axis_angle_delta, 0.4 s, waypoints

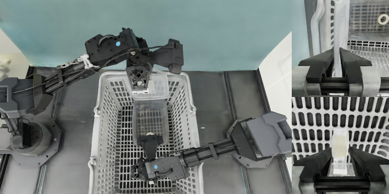R -121 -31 48, 1 -4 -100, 9 -100 4, 21. L 158 7 320, 17 -15 -97, -99 -3 -16, 4. Camera -142 8 840, 40 -2 -92, 0 -100 2

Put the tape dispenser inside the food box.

right position: 0.8 0.2 9.0; rotation: 0.05 0.04 1.00 17.9; gripper: 1.4
left position: 0.0 0.0 0.0; gripper: 0.0
